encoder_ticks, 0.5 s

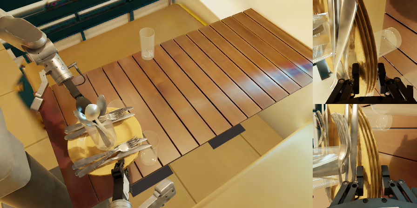R joints 62 102 -79 -119 138 46 11, 333 -222 206, 36 81 -47, 4 -51 -86, 21. L joints -67 66 80 -131 19 -15 -29, 314 -9 204, 21 -83 -52, -4 52 -85, 21. Camera 301 -463 847, 28 50 -82, 87 -49 1
2759,3208,1154,699,3617,2572,2178,21,1280,2796,2957,558,2260,1883,1720,21

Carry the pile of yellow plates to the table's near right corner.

2711,3362,1007,544,3518,2393,2259,0,1330,2811,2998,576,2360,1783,1802,0
